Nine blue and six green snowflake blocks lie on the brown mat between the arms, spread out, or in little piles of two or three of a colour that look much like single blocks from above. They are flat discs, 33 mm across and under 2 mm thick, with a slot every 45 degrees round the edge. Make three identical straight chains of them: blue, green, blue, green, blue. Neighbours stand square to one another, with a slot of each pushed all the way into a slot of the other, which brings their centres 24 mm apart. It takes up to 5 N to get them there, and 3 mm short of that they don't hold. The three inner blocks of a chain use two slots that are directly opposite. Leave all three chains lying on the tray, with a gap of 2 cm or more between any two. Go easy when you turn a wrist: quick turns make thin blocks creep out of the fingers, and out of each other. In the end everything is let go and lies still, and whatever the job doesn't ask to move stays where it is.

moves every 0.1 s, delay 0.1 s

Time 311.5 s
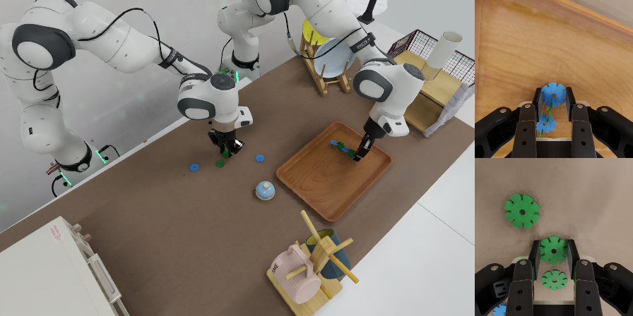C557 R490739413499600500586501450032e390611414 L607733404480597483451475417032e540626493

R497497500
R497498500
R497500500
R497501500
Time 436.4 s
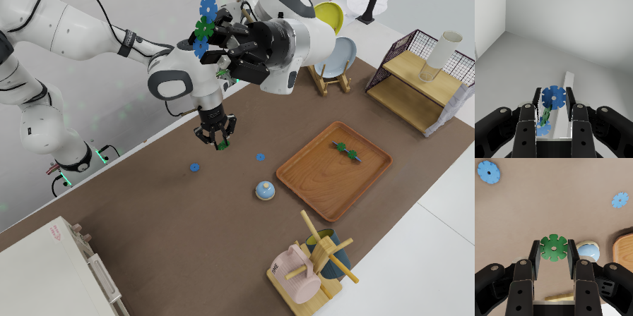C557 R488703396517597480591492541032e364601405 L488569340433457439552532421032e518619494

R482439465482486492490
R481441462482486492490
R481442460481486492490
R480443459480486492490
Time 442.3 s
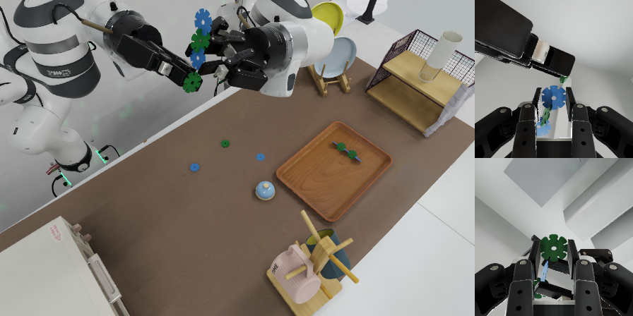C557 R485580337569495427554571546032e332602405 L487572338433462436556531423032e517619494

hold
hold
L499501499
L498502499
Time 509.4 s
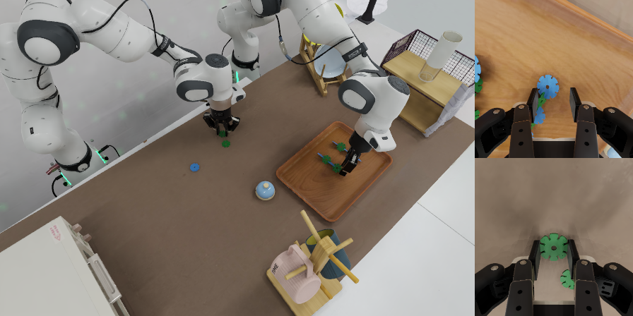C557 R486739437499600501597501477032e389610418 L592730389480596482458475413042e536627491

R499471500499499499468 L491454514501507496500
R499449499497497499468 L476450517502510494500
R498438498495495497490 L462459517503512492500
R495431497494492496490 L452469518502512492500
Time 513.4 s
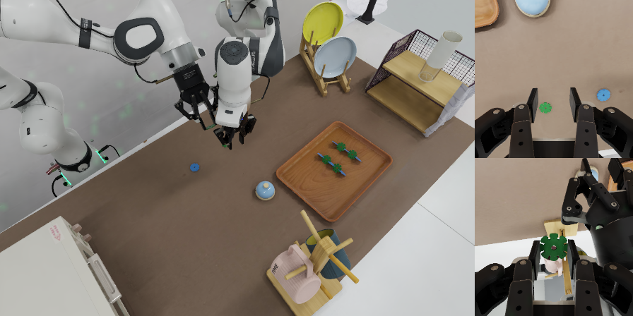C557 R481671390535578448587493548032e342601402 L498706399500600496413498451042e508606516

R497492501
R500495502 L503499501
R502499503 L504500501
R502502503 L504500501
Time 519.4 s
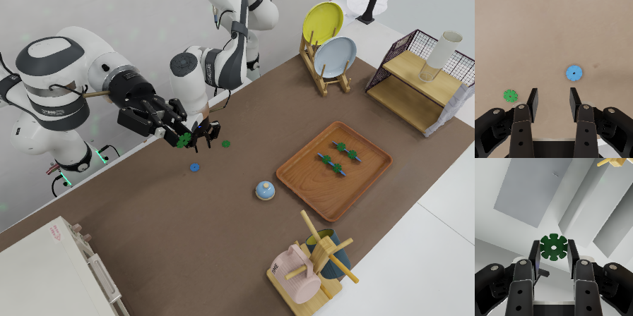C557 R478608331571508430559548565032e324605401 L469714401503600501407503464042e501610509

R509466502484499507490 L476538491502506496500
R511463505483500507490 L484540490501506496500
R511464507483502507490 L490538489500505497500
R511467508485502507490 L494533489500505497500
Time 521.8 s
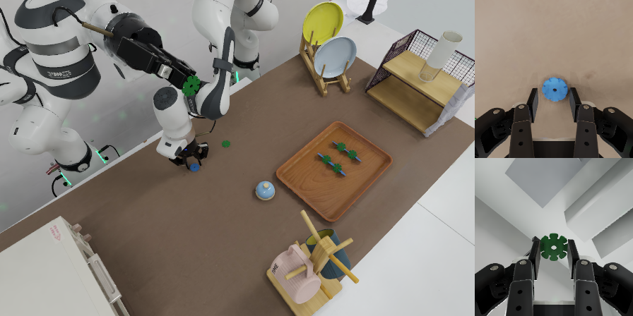C557 R485581336568495427555570546032e331602405 L461737399509600503404510475042e496619496

hold
hold
hold
hold
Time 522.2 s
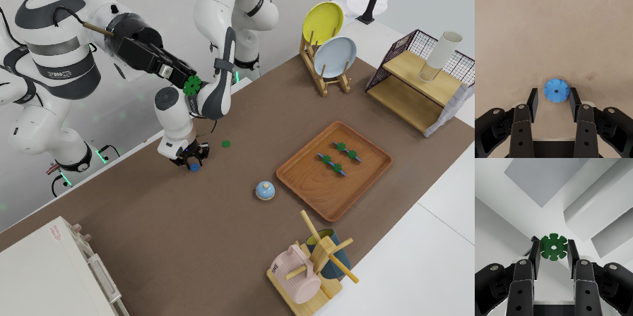C557 R485581336568495427554570546032e332602405 L461737399509600503404509474042e497619496

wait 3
L500501500
L499503500
L499504500
L499506500
L499507500
L499507500
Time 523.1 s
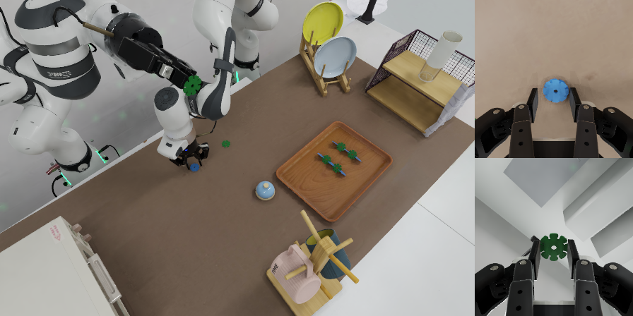C557 R485581336569495427554570546032e332602405 L461737399509600503404509474042e497619495

L499506500
L499506500
L499505500
L499504500
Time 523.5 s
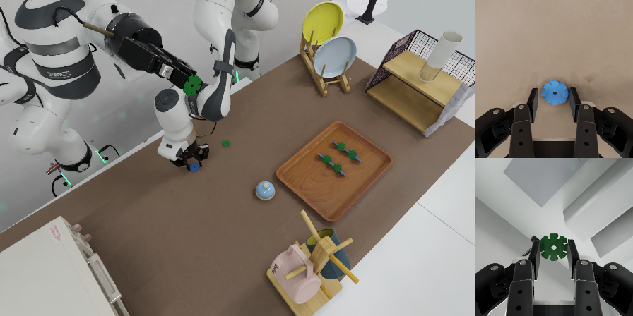C557 R485581336569495427554570546032e332602405 L461738398509600503404509474042e497619495

L499504500
L499504500
L499503500
L499502501
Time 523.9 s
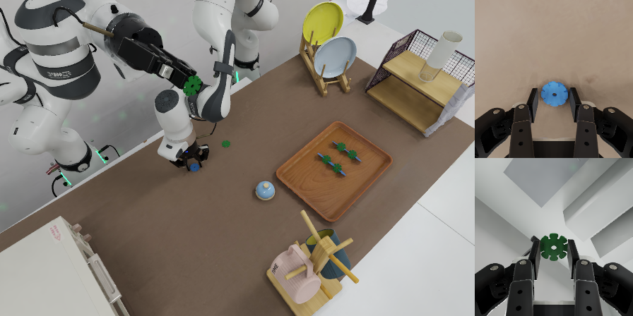C557 R485581336569495427554570546032e332602405 L461739398509600503404509474042e497619495

L500502501
L500502501
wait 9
L499501501501500500495
L498500500501500500495
L497500500501500500491
hold
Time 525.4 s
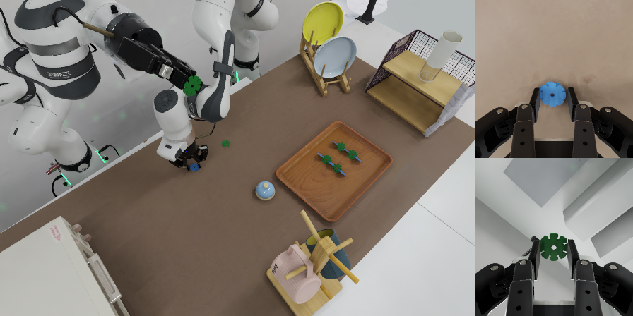C557 R485581336569495427554570546032e332602405 L460739398509600503404509474037e496620495

hold
hold
L501494500501499500494
L501488500501499500494
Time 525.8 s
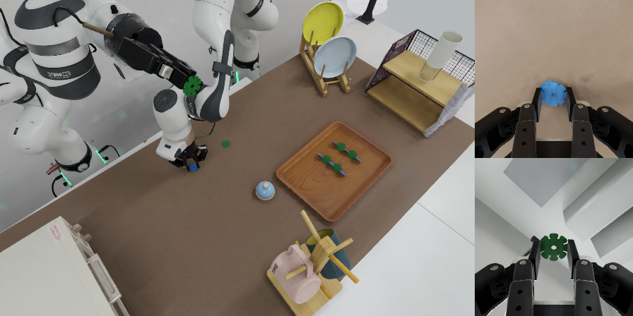C557 R485581336569495427554570546032e332602405 L460739398509600503404509474033e496620495

L501487500501500500495
L501486500
L500487500
L500488499
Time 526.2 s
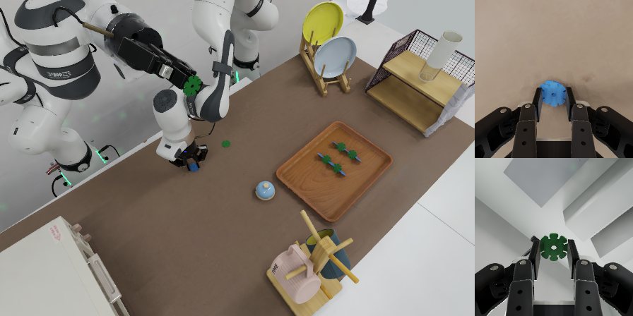C557 R485581336569495427554570546032e332602405 L460739399509600503404509474032e496620495

L500488499
L500488499
L500488499
L500488499
L500489499
L500491500
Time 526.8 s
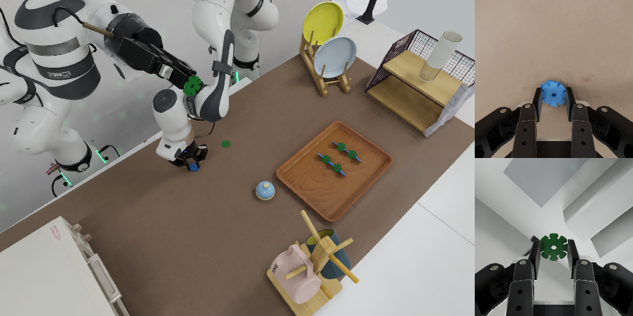C557 R485581336569495427554570546032e332602405 L460738398509600503404510474032e496620495

L500493502
L500495503
L500497503
L499499503
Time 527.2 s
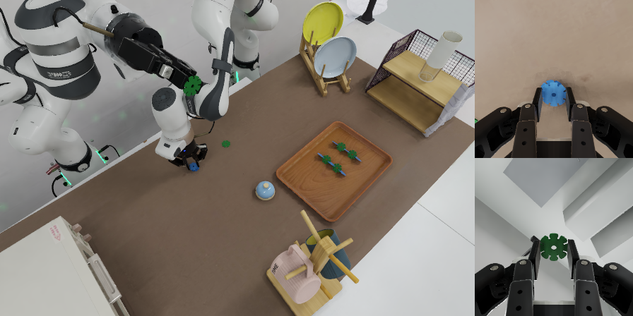C557 R485581336569495428554570546032e332602405 L460736398509600503404510474032e496619495

L499501503
L499502503
L500502503
L500501503
L500501502
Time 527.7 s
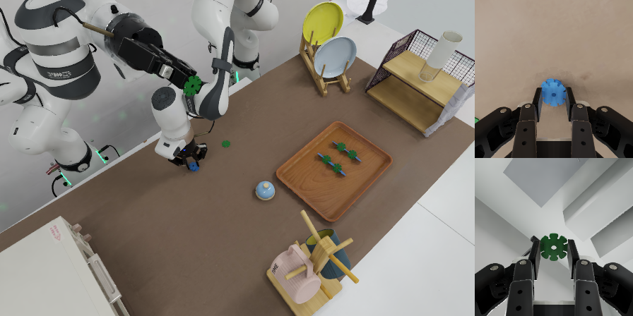C557 R485581336569495428554570546032e332602405 L460736398509600503404510475032e496619495

hold
hold
hold
L499500505499499502490
L498501511499499504490
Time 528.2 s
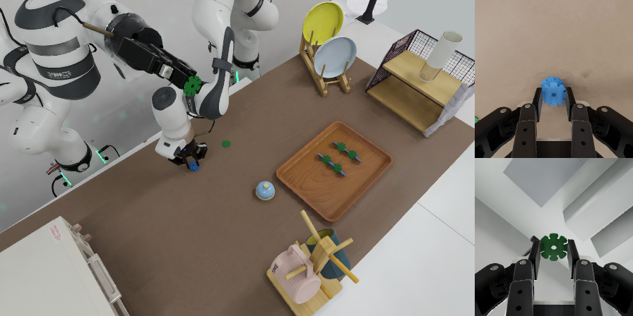C557 R485581336569495428554570546032e332602405 L460736399509600504404510474032e497619496

L496502519498500506490
L496502524497500507490
L497500521498500506490
L499500520498500504490
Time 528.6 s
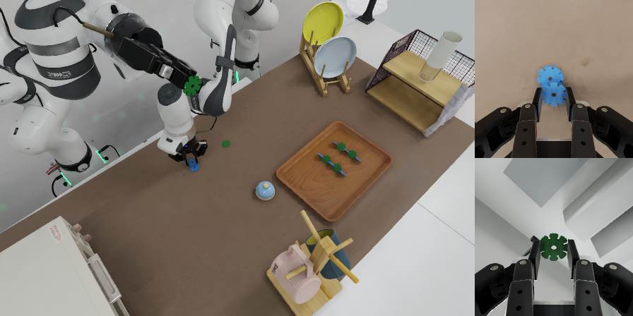C557 R485581336569495428554570546032e332602405 L458737403503600503404504474032e498616499

L499500517
L497501514
L496502511
L496503509
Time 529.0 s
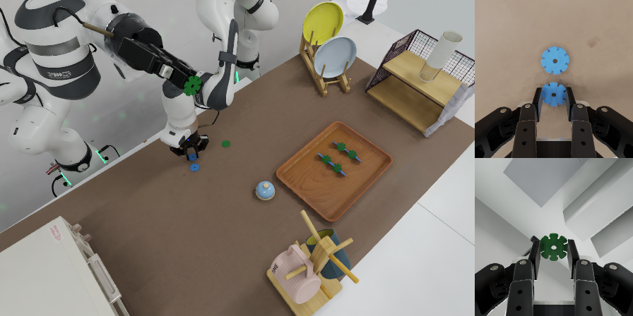C557 R485581336569495428554570546032e332602405 L458737409501600502403501474032e499613503

L497503505
L498503503
L498503500
L497503499
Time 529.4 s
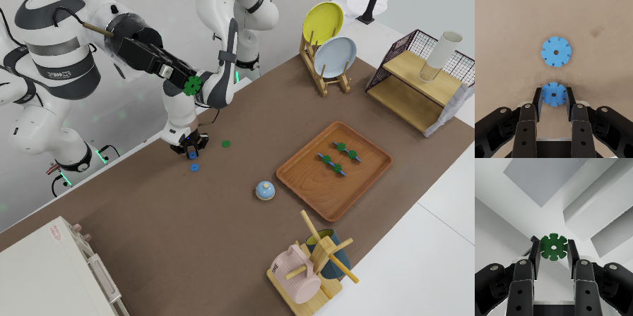C557 R485581336569495428554570546032e332602405 L458738411501600502403501475032e499613504

L497503498
L497503498
L497503497
L497503497
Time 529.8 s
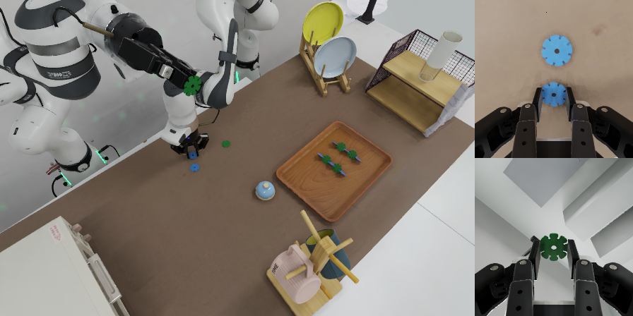C557 R485581336569495428554570546032e332602405 L458739411501600502403501475032e499613504

L497504497
L497504497
L497504496
L497503496
L497502496
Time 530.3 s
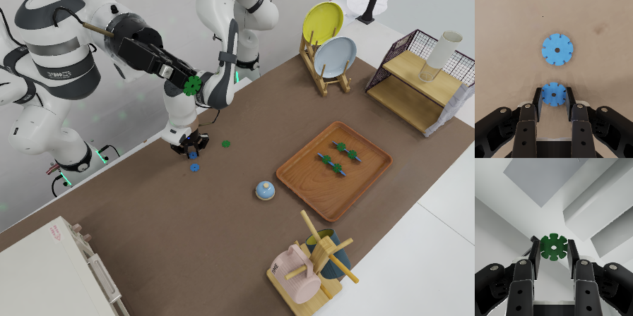C557 R485581336569495428554570546032e332602405 L458739412501600502403501475032e499613504

L497502496
L497502496
L497503496
L497503497
L498503497
L498503498
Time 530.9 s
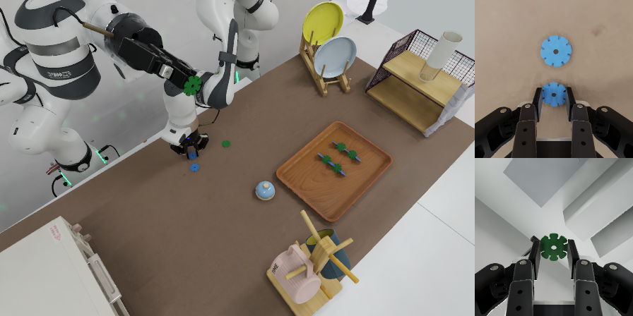C557 R485581336569495428554570546032e332602405 L458739411500600501403500474032e499613504

L499503498
L499502498
L500501497
L500501497
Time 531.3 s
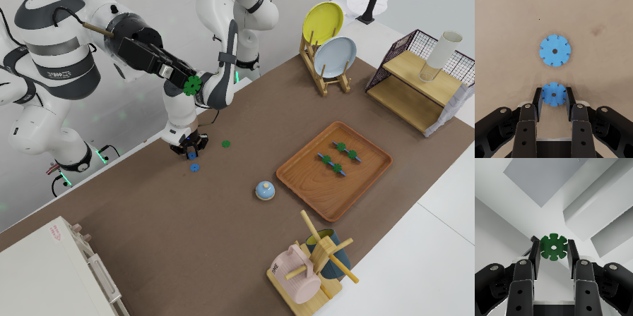C557 R485581336569495428554570546032e331602405 L457739411500600501404500474032e499613503

L500501497
L500501498
L500501499
hold
hold
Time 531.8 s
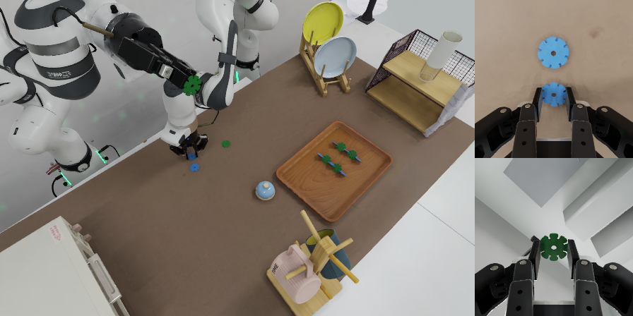C557 R485581336569495428554570546032e331602405 L457739411500600501404500474032e499613503

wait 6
L501501500500500500514
L500500500500500500506
L500500500500500500506
hold
